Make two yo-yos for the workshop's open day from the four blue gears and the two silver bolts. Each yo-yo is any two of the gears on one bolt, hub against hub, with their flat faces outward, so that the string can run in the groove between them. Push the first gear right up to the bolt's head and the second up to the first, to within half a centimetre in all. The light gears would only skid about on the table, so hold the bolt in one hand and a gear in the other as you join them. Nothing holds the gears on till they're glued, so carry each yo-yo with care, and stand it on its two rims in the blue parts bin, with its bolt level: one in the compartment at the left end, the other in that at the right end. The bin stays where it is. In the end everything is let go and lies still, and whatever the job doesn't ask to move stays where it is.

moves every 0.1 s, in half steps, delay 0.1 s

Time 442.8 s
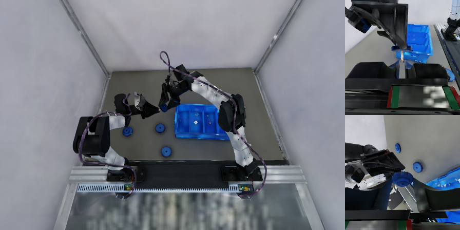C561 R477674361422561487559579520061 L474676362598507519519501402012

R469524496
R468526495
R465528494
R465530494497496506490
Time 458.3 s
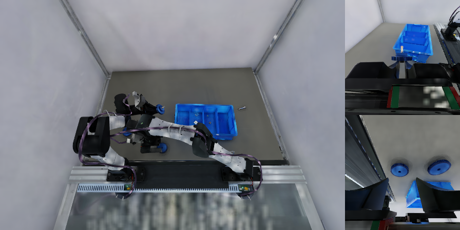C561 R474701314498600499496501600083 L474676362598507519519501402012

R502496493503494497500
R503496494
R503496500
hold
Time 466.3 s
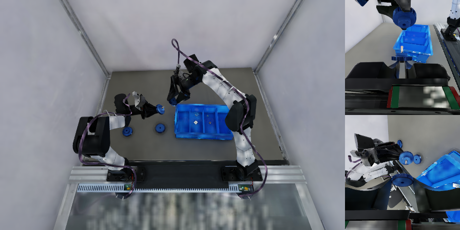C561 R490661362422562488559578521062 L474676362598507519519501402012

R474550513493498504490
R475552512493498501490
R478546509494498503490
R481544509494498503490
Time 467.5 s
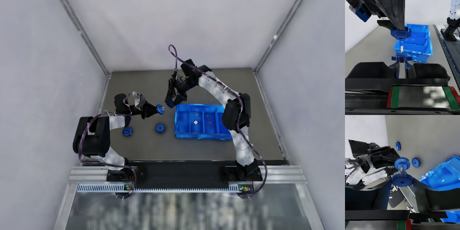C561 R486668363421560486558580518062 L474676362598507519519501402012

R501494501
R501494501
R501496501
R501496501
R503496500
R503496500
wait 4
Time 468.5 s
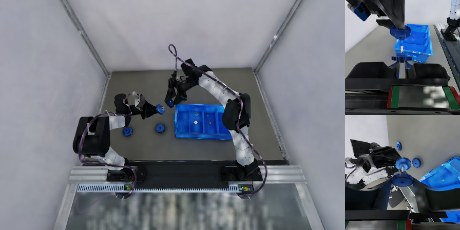C561 R486668363421560486557580518062 L474676362598507519519501402012

hold
R496504496
R490510493
R489510494
R486514491
R482516489
R481520488
R483516491
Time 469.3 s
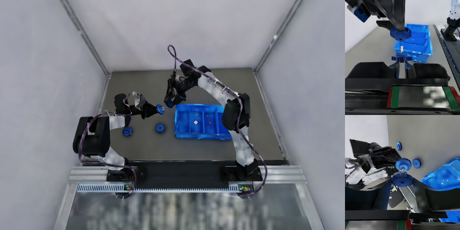C561 R485668363421559486557580519062 L474676362598507519519501402012

R486516494
R487516495
R489518497
R492516497
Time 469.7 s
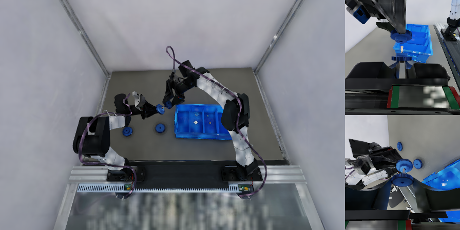C561 R483669362420559486556581519062 L474676362598507519519501402012

R493516495
R494516497
R496516496
R496516496
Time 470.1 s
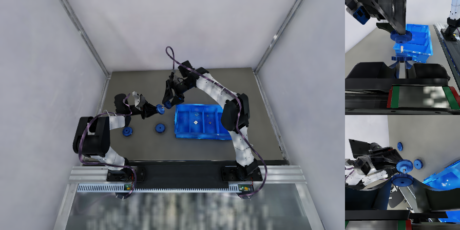C561 R483669362420558486556581519062 L474676362598507519519501402012

R497512497
R497504500
hold
hold
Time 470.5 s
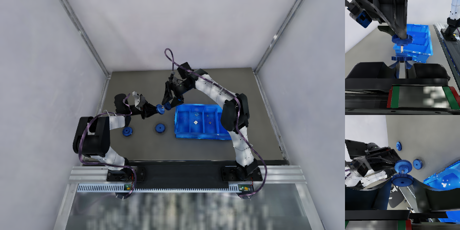C561 R482671361421559486557580518062 L474676362598507519519501402012

hold
hold
R503496500
R501496499
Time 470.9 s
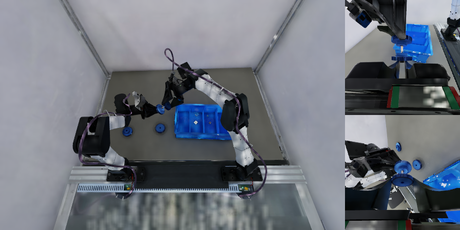C561 R482671362421560486557580518062 L474676362598507519519501402012

R501496499
R501496499
R501496499
R501496499
R501496499
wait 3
R501496499
hold
R501496499
R500496500
R500496500
hold
hold
R499498499
R496500498
R494502497
R492504497
R492504497
R492504497
R493504498
R494504500
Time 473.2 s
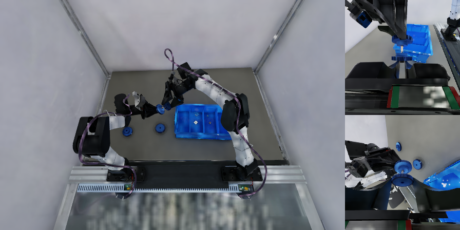C561 R482671361421560486558580518062 L474676362598507519519501402012

R494502500
R494502500
R494502500
R494500500
R496500501
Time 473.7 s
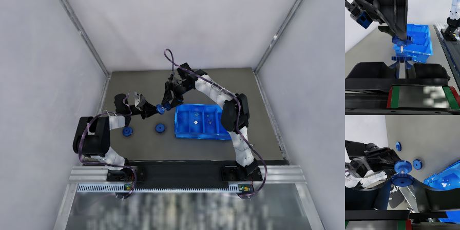C561 R482672361421560486558580518062 L474676362598507519519501402012

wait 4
R497502500
R494504500
R494504500
R496504498
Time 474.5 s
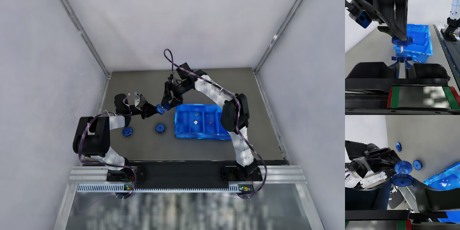C561 R481672361421560487557580519062 L474676362598507519519501402012

R497504500
R499504499
R499504499
R499504499
hold
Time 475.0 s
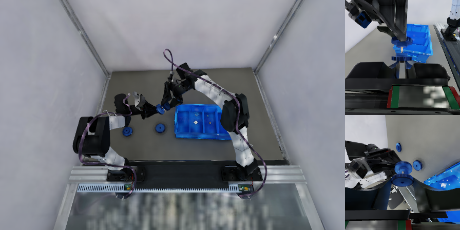C561 R481672361421560487557580519062 L474676362598507519519501402012

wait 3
R493506498
R489510497
R486514497
R482516495
R479518495
R476520495
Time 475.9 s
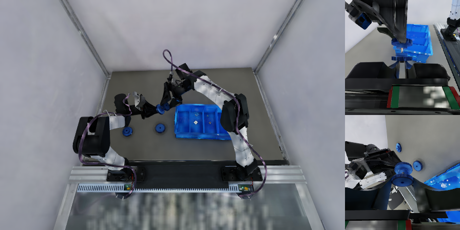C561 R480672361421560487558580519062 L474676362598507519519501402012

R480518496
R483516497
R485514498
R486514497
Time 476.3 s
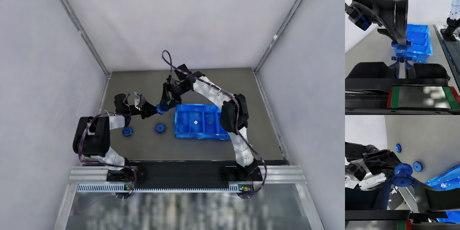C561 R479673361421561488558579519062 L474676362598507519518501402012

R487514498
R487514498
R487514498
R489512497
R493508498
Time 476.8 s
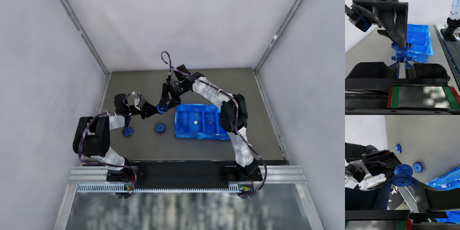C561 R477674361421560488558579519062 L474676362598507519519501402012

hold
hold
R503500500
R507496502
R507496502500498500523
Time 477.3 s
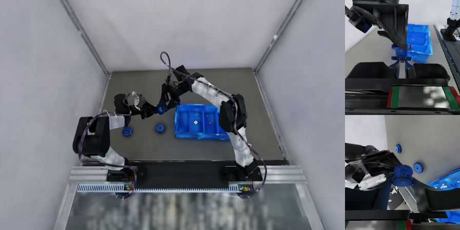C561 R477674361421560487558580519062 L473677362598507519519500402012

R508496500499500499523
R507496499499500499522
R511498503
R512498508
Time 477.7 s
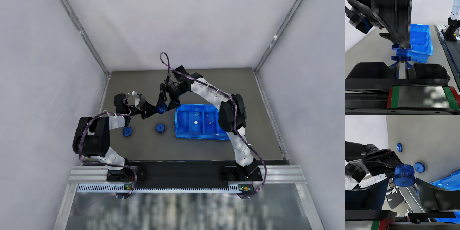C561 R476674360420559485556581519083 L473677362598507520520501402012

R514500509
R514500509
R514500509
R514500509
R515494508
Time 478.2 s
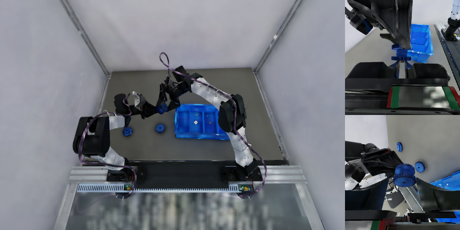C561 R476674359421559484556581518083 L474676362598507519519501402012

R518488511
R540470514
R560452518507502499500
R584456520510504493491
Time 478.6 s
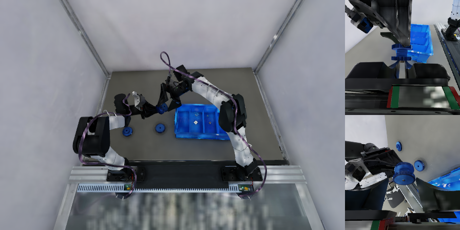C561 R479673360422560485558580517083 L474676362598507519519501402012

R597456516516506488491
R582456506517504489493
R583466502523506484500 L504498499499496501490
R586486499523506478500 L509496497497492503490
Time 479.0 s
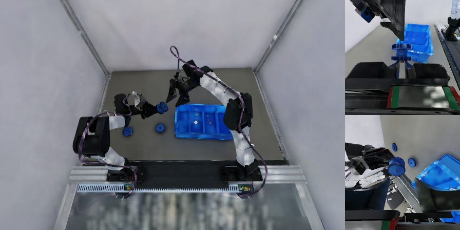C561 R491670365424564490562576518075 L474676362598507519519501402012

R584506499521508475500 L510494499496490504490
R592514508518508475500 L513490499493482507490
R597516511518508475500 L516490499487474509490
R603514511516506477500 L520494498481468509490
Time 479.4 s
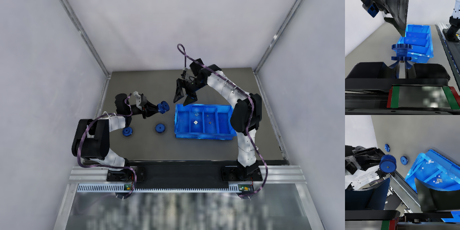C561 R502671365431572498570568521075 L476674362597508522522503402012

R607512510515504475500 L521496499477464510490
R606508508515502478500 L517502503474460513490
R606510505514500476500 L514504506473456515490
R579506497511500482500 L504512507475464512490
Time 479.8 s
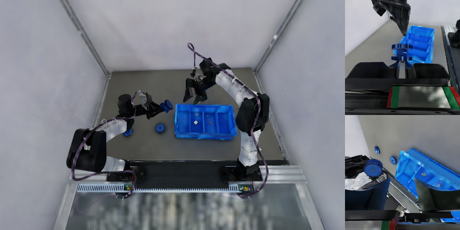C561 R516675369439579504578559521075 L481670360594513533533501406012

R578506496509500483500 L503514509475464512490
R581506496511498482500 L502516511475462512490
R595508499509500481500 L511508509474460513490
R581504499509500483500 L505498509483466511490
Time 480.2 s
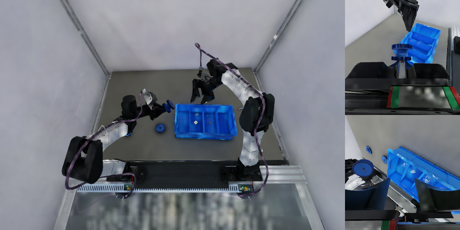C561 R527678371445583507582553523075 L484670359588521543545494411012

R582504497508500482500 L504494516485464511490
R582504495509498481500 L502490523487460512490
R595506497509500478500 L511486520487458512490
R578502493508500482500 L505484520491466508490
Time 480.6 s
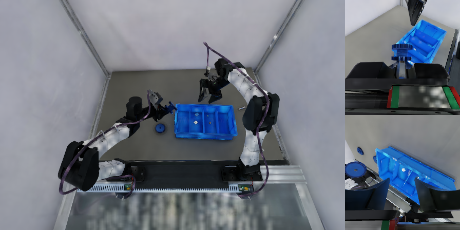C561 R538680373451587510586546523075 L487672358581530551555490417012

R584498496508500482500 L501484521491462508490
R586494496509498481500 L500488524490460510490
R596494498509498478500 L511484520488458511490
R579490495508498482500 L506480519494466508490
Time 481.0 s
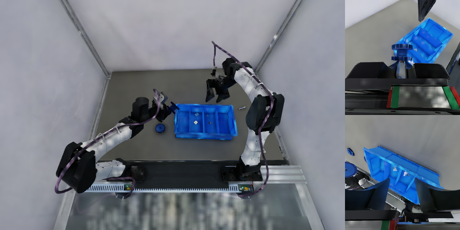C561 R550682375458590513589539523075 L490672357572538558566489425012

R581486496509498481500 L502484523494462508490
R582484497508496479500 L499492523491460511490
R595482502511496476500 L509492519488458511490
R579478503509498481500 L506492521491464508490
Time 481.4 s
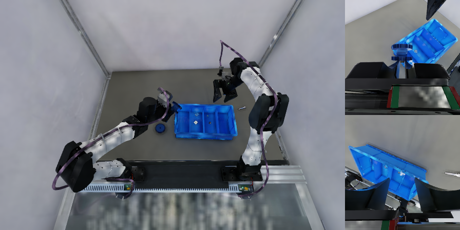C561 R562683376465592514592531524075 L493670357563544564574489434012

R583482505511498479500 L501498521490462510490
R582484503509498478500 L499502520490460512490
R595486505509498478500 L508500517490458512490
R578486504508498482500 L505496517494464508490
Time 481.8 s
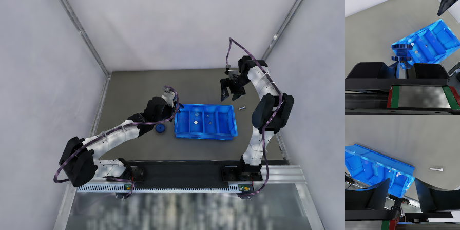C561 R573682378472594518594523525075 L496670356553551568582490444012

R580496505505498479500 L502504517493460510490
R580508505501496477500 L501508518491458511490
R586516505497496476500 L508508517491456514490
R590538506488496475500 L511510515491456514490
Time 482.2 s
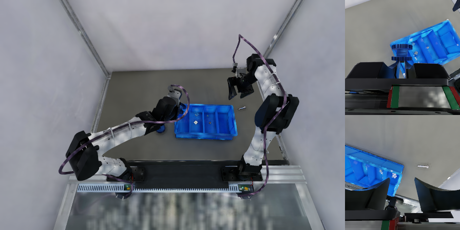C561 R585681380480595522596514525075 L499672356542557571589491455012

R589562502478496474500 L507512513490452515490
R579576497471496475500 L502514511490452515490
R565576491471496478500 L500512511491454517490
R554564488474496481500 L493512510492458515490
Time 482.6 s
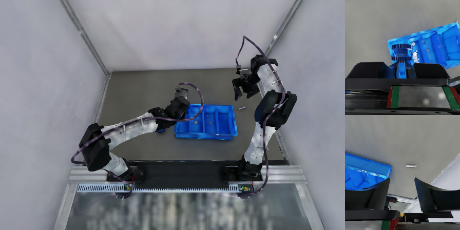C561 R596688383489598516596507526075 L504674355528564572595494469012

R546550488479496484500 L487510509495462515490
R540538490484498485500 L484508509498468513490
R534532490485498487500 L484506509500472511490
R530528488486500488500 L485502511501476510490
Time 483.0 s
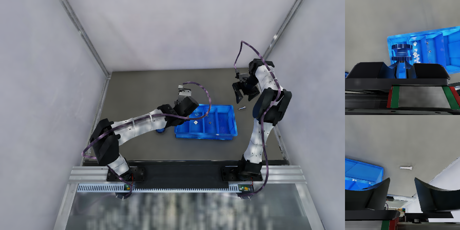C561 R601696383495600508596503527075 L506676355516569571598496481012

R523522487489500491500 L485498514504480510490
R519520485490500493500 L488498514504482510490
R519520485490500493500 L488498514504482510490
R519526485489500494500 L491498514504482510490
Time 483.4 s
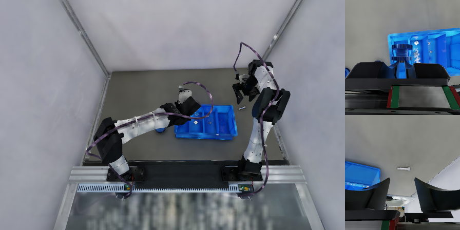C561 R603698383497600505596501527075 L506677354512571570599497486012

R520530487489500494500 L490500512504482510490
R519532488489500494500 L488500511505484512490
R517524489492500494500 L487498512507486510490
R514516492495500494500 L485496514507488510490
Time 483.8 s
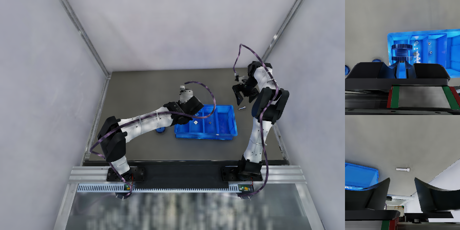C561 R604701383498600503596501527075 L507677354508572569599498490012

R514510492495500494500 L484494515508488509490
R512510492496500496500 L485492516508490509490
R512510492496500496500 L485494516510490507490
R512510492496502496500 L487494515507492507490
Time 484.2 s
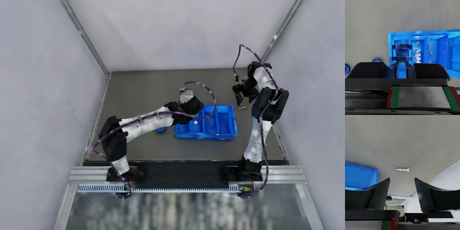C561 R604701382498600502596501528075 L506677354506572569600499491012

R512510492496502496500 L488496511505494506490
R509510492 L493498507504496504490
R505510493 L496498504
R500510494
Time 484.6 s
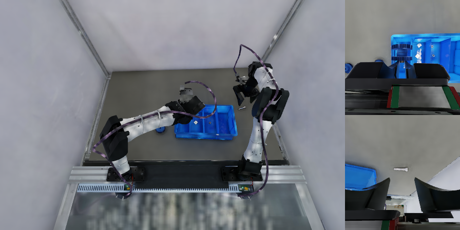C561 R606701382500600502596499527075 L505676355502570571600502494012

R497506494
R497504497
hold
hold
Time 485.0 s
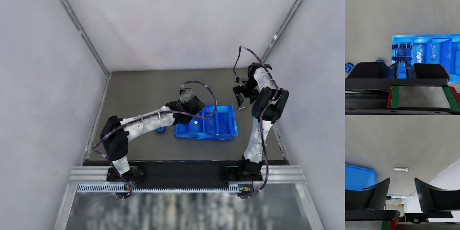C561 R606703381501600500596499527075 L504676355501570572600503495012

hold
R494512500 L507506496
R492528500 L512512492497500497490
R492542500 L516516491
R493546504 L519518488
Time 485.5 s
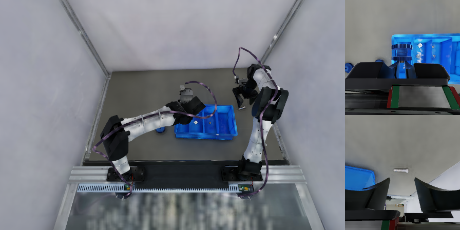C561 R606705380500600499596500527075 L505677355501570572600503495012

R494540511 L515512489
R495536513 L510506493
R495522513 L506502497
R495512510
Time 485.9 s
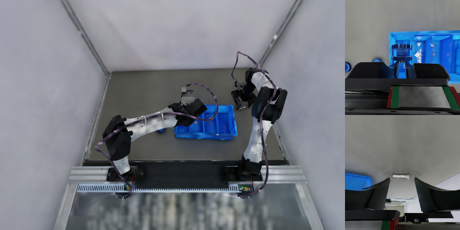C561 R606712380500600499596500527075 L507679354501571571600503495012

R495502507 L503512500
R494500505 L503526500
R494500503 L503552500
R494498503 L499578499
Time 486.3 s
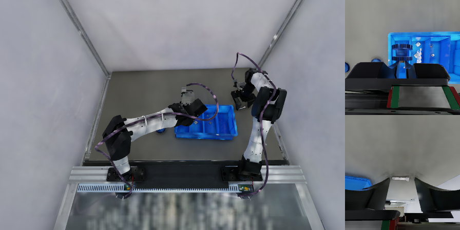C561 R606713381501600500596499527075 L507680354502570571600501495012

R494498503 L497590497
L500584500
L504566502
L506538503503500494490
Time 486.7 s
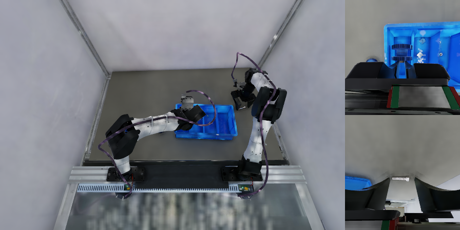C561 R606713381501600500596499526075 L506692353501571570600504495012

L504532504503500494490
L501530504
L497534503
L494538503
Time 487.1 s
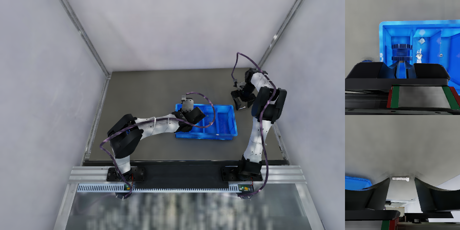C561 R606713381501600500597499526075 L508695354503570571600501495012

L493534501
L493530504
L493530504
L491530505
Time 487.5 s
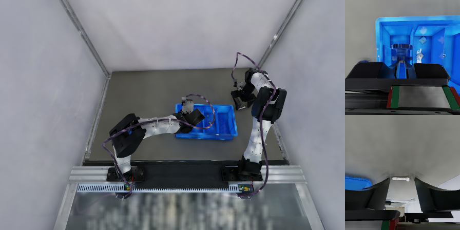C561 R606713381501600500596499526075 L508699354503570571600501495012

L493528504
L493522504
L494516503
L494512503
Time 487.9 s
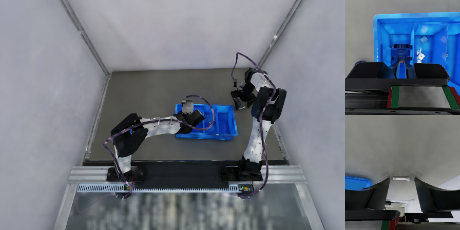C561 R605713381501600500596499526075 L508701354502570571600501495012

L494512503
L496510501
L497508500
L497504500
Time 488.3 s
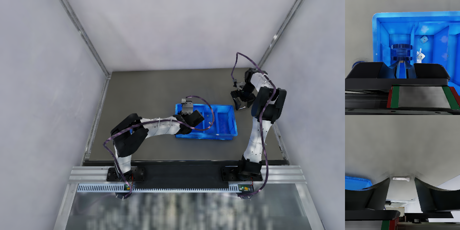C561 R605713381501600500596499526075 L508702354503569572600501495012

L496504498
L496504498
L497504497
L497504497
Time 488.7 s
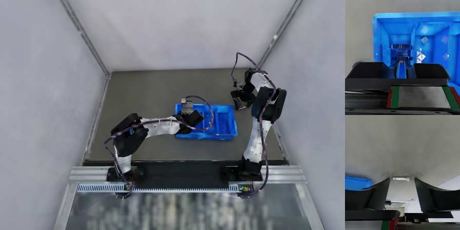C561 R605713381501600500596499526075 L508702354503569572600501495012

L499502496
L499502496
L499502496
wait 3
R501500501500502500460 L499502499499500501515
R501500501500502500460 L499502499499500501515
